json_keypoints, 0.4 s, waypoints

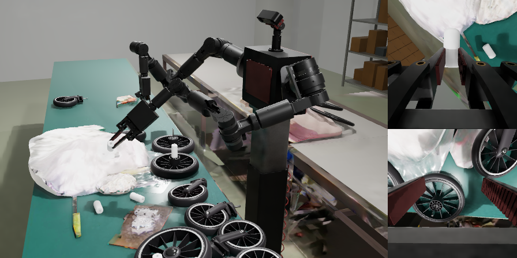R 442 -435 189, -1 1 -100, -1 -100 -1, 86. L 696 28 240, 74 -13 -66, -47 61 -64, 20. Camera 942 1674 897, -32 -88 -34, -94 34 0
{"right": {"points": [442.8, -436.0, 308.8, 442.2, -382.4, 189.2, 441.3, -488.0, 188.5]}, "left": {"points": [608.1, 43.1, 319.7, 687.2, 40.0, 227.4, 705.8, 15.9, 252.6]}}

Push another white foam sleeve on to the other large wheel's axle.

{"left": {"points": [566.1, 8.3, 345.8, 661.4, 4.4, 271.0, 668.8, -22.8, 289.4]}}
